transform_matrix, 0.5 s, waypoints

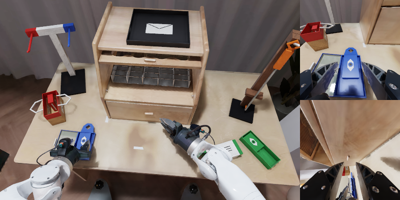R 463 -71 98, 70 68 -19, -10 -18 -98, 31. L 369 270 63, 79 0 -61, 0 -100 0, 65. Camera 83 -40 821, 56 3 -83, 5 -100 0
right matrix: 0.703 -0.098 0.704 0.463 -0.709 -0.176 0.683 -0.071 0.056 -0.980 -0.193 0.098; gripper: 0.031
left matrix: 0.613 0.002 0.790 0.369 -0.001 -1.000 0.003 0.270 0.790 -0.002 -0.613 0.063; gripper: 0.065

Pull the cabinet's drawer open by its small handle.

right matrix: 0.692 -0.123 0.711 0.464 -0.722 -0.125 0.681 -0.054 0.005 -0.985 -0.175 0.097; gripper: 0.030
left matrix: 0.614 0.002 0.789 0.369 -0.001 -1.000 0.003 0.270 0.789 -0.002 -0.614 0.062; gripper: 0.066
